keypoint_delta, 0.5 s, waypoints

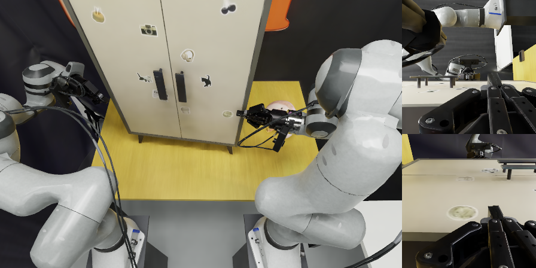R 139 734 557, -97 4 25, -4 -100 1, 0. L -391 734 627, 86 3 -52, -3 100 1, 0. Camera 1139, -1 85 53, 100 1 0

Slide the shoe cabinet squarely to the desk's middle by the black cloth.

R500500500500495501500504501 L505494508505501511505501510
